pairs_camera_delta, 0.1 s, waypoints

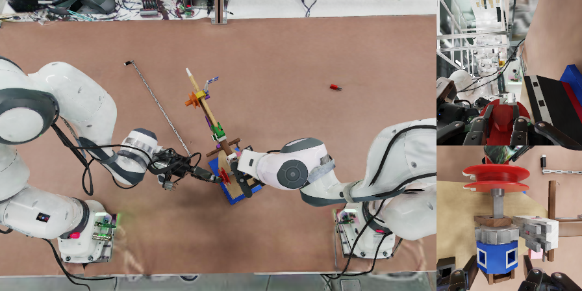R 109 66 938, -18 0 98, -45 -89 -8, 58. L -2 123 914, 93 36 -4, -5 24 97, 24. Camera 1042, -1 -34 -94

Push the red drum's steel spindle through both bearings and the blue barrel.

R: position x=-7 y=+11 z=-4 rotation rx=-1.1 ry=-1.3 rz=+0.2 grip=-1 | L: position x=-5 y=+3 z=-1 rotation rx=-0.1 ry=+0.0 rz=-0.5 grip=-24
